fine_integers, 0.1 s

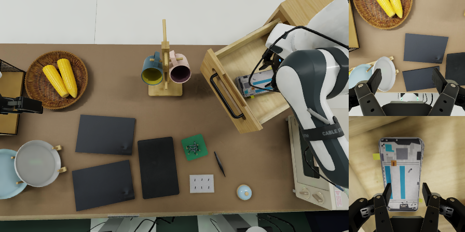R 698 -310 261, 0 0 -100, 97 22 0, 60. L 571 412 355, 3 0 -100, 0 -100 0, 88. Camera 468 28 873, 16 -4 -99, -2 -100 3
69770,-30991,26122,19562,24526,21,6040,57118,41243,35539,-31374,-8,-501,8759

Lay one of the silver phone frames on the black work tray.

68809,-31390,25770,19661,24601,-50,5955,57118,41241,35541,-31374,-8,-502,8760
